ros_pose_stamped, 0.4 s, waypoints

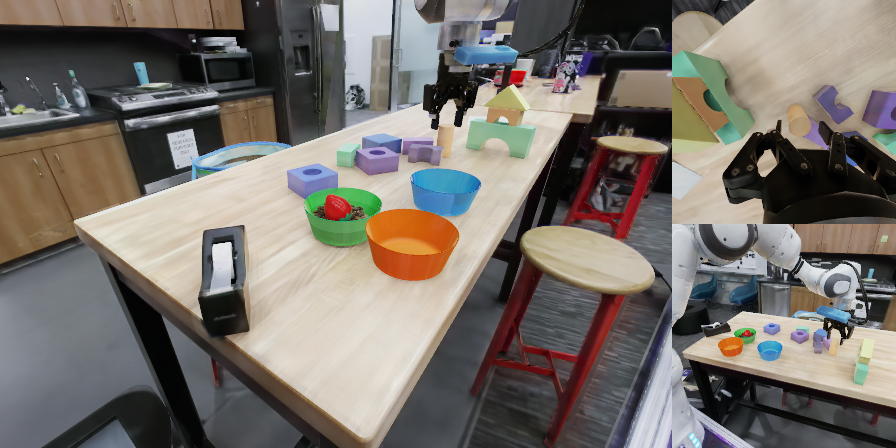R 583 -340 76, -2 1 -100, 35 94 0, 68. Camera 153 425 266, 65 -58 -49, -68 -74 -1
pose: {position: {x: 0.5834, y: -0.3396, z: 0.0759}, orientation: {x: -0.177, y: -0.984, z: -0.003, w: 0.010}}
gripper: {position: 0.0680}

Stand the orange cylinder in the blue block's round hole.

pose: {position: {x: 0.5826, y: -0.3400, z: 0.0591}, orientation: {x: -0.172, y: -0.985, z: -0.001, w: 0.000}}
gripper: {position: 0.0673}
